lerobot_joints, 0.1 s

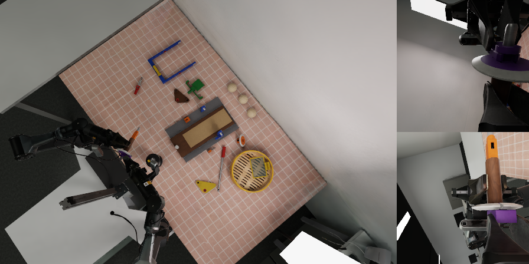R joints 43 67 -55 79 48 16, 136 36 340, -1 97 -24, -25 -24 -94, 22. L joints -16 42 -21 68 -50 7, 169 89 319, 49 -87 10, -24 -24 -94, 20. Camera 341 -178 1400, 9 11 -99, 78 -63 0
{"right_j1.pos": 42.6, "right_j2.pos": 67.4, "right_j3.pos": -54.7, "right_j4.pos": 78.6, "right_j5.pos": 47.5, "right_j6.pos": 16.0, "right_grip.pos": 22, "left_j1.pos": -15.5, "left_j2.pos": 41.7, "left_j3.pos": -21.1, "left_j4.pos": 68.4, "left_j5.pos": -49.5, "left_j6.pos": 7.5, "left_grip.pos": 20}

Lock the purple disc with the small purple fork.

{"right_j1.pos": 44.9, "right_j2.pos": 67.9, "right_j3.pos": -55.2, "right_j4.pos": 78.2, "right_j5.pos": 45.4, "right_j6.pos": 16.8, "right_grip.pos": 0, "left_j1.pos": -15.4, "left_j2.pos": 41.8, "left_j3.pos": -21.2, "left_j4.pos": 68.3, "left_j5.pos": -49.6, "left_j6.pos": 7.5, "left_grip.pos": 0}
